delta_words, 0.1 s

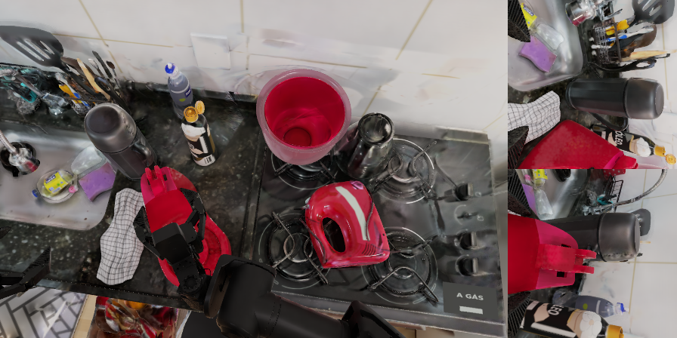R -207 792 223, -43 35 84, 89 0 45, 87. L -452 767 134, 32 57 76, 91 3 -40, 95. Camera 953, 0 94 34, 100 0 0

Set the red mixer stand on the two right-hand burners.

R right 1 up 20 near 2 tipaway 0 close 41
